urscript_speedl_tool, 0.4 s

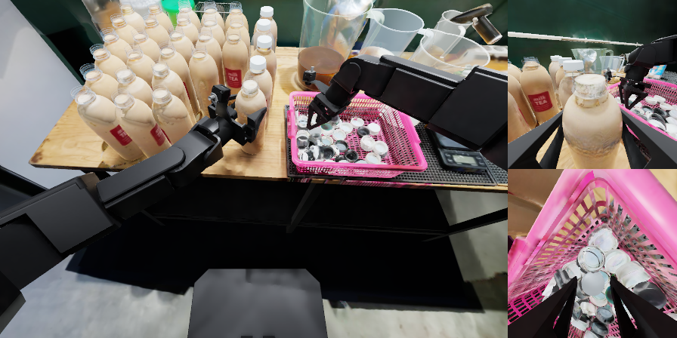R 180 447 416, -32 95 -5, 68 27 68, 49. L -5 350 384, 63 0 78, 78 1 -63, 71. Base. Camera 508, 1 86 50, 100 -1 0

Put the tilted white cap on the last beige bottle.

speedl(in_tool([-0.018, -0.005, 0.031, 0.01, -0.05, -0.01]), a=5) # right
rq_move(126) # right
speedl(in_tool([0.000, 0.000, 0.000, 0.00, 0.00, 0.00]), a=5) # left
rq_move(128) # left
set_base([0.000, 0.000, 0.000])
